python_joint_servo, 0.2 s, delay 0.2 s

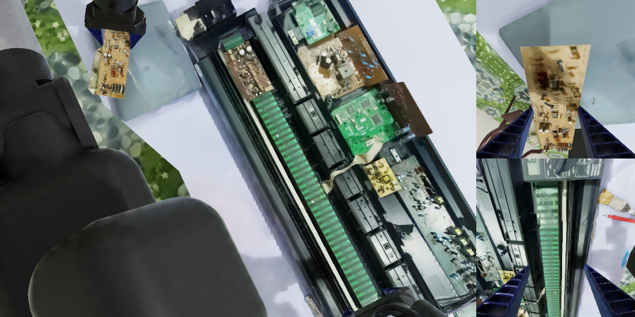R joints -25 -46 25 -106 -52 87 36, 333 -220 161, 7 9 -99, -100 0 -7, 77. L joints -1 74 -29 -68 90 67 48, 117 526 91, -25 -10 -96, 85 -50 -17, 62. Camera 151 -15 1227, 8 15 -99, 89 -45 0
right.servo_j([-0.434, -0.801, 0.432, -1.852, -0.906, 1.518, 0.634])
right.gripper.move(0.077)
left.servo_j([-0.024, 1.286, -0.505, -1.189, 1.567, 1.165, 0.830])
left.gripper.move(0.062)

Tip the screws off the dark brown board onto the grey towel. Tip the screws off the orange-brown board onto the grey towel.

right.gripper.move(0.079)
left.servo_j([-0.356, 1.117, -0.688, -0.903, 1.381, 1.418, 0.747])
left.gripper.move(0.022)
